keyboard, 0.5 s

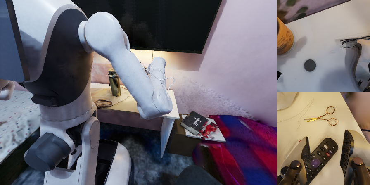R 29 379 728, -37 72 59, 65 -26 72, 41. L -736 314 844, 41 59 69, 86 -1 -51, 121. Camera 545, 0 57 82, 100 0 0

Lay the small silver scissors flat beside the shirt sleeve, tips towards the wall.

R> a20 f36 w17 k4 q30 l13 x1
